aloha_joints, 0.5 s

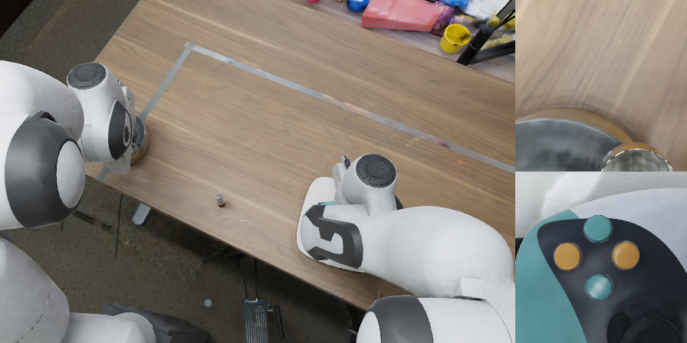R joints 12 25 7 -136 -9 161 129, 469 -79 41, 0 0 -100, -84 -55 0, 67. L joints 21 16 5 -144 -4 160 138, 410 460 72, -1 0 -100, -89 -46 0, 16. Camera 139 -5 1010, 33 15 -93, 42 -91 0
[0.366, 0.286, 0.094, -2.517, -0.068, 2.797, 2.404, 0.21, 0.201, 0.438, 0.128, -2.371, -0.166, 2.806, 2.245, 0.86]

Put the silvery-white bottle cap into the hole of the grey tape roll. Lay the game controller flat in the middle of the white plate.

[0.370, 0.315, 0.088, -2.509, -0.075, 2.819, 2.408, 0.21, 0.202, 0.439, 0.127, -2.371, -0.166, 2.806, 2.245, 0.72]
